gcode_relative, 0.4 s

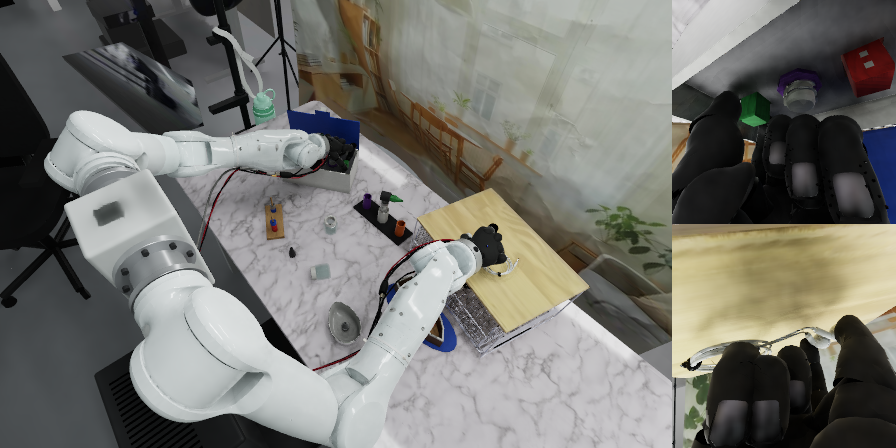R 632 -236 213, 52 65 -56, -78 62 -1, 22, tips 1 -123 193, 20 -145 184, 11 -119 114, 15 -111 103, 21 -115 96. L 636 283 79, 24 -33 -91, 80 60 0, 31, tips -30 135 201, -22 166 201, -11 118 119, -7 114 105, 2 117 92. Camera 42 -428 964, 37 47 -80, 79 -61 0

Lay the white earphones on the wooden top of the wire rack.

T1 G91 G1 X1.1 Y-0.3 Z-11.5 A0.0 B0.0 C0.0 S14.2
T1 M100 (thumb) 0.9 -0.8 -0.3
T2 G91 G1 X0.0 Y0.0 Z0.0 A0.0 B0.0 C0.0 S33.9
